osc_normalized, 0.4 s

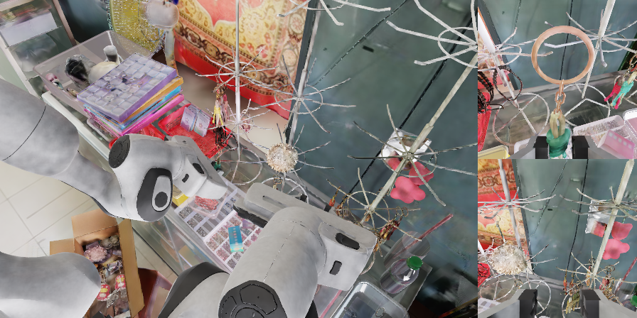R 437 88 415, 82 20 -53, 24 -97 0, 34. L 483 385 208, 69 -21 -69, -26 -96 2, 17. Camera 147 -3 888, 46 42 -78, 68 -74 0

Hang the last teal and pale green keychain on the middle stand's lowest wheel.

[-0.001, 0.001, 0.000, -0.005, -0.007, -0.007, 0.14, 0.034, -0.152, -0.092, 0.013, 0.033, 0.014, 0.66]
